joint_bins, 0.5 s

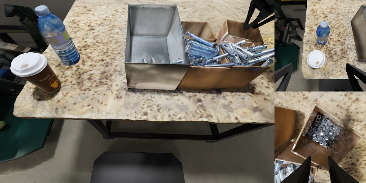R joints -110 52 116 -85 -108 -14 76, 613 -341 141, 7 5 -100, 24 -97 -3, 33. L joints 114 -74 -83 147 83 73 -86, 421 302 273, 65 0 -76, 1 -100 0, 99. Torso joints 100. Base. Camera 219 24 358, 52 -1 -85, 2 -100 2

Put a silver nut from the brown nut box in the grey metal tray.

133 128 128 136 124 135 130 87 128 128 128 128 128 128 128 253 128 128 128 128
